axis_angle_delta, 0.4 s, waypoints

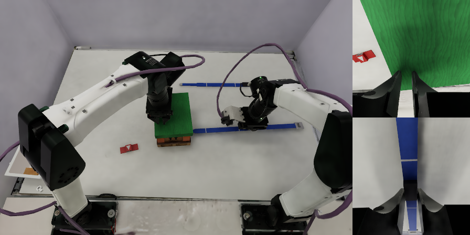R 313 -287 36, -2 10 -99, 100 7 -1, 19. L 289 62 139, 16 -3 -99, -4 -100 2, 14. Camera 9 3 706, 45 1 -89, 2 -100 -1

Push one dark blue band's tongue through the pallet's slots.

right position: 0.2 1.6 0.1; rotation: 0.70 0.03 -0.72 1.4; gripper: 1.4
left position: -0.2 0.8 -2.9; rotation: 0.85 0.51 0.15 5.4
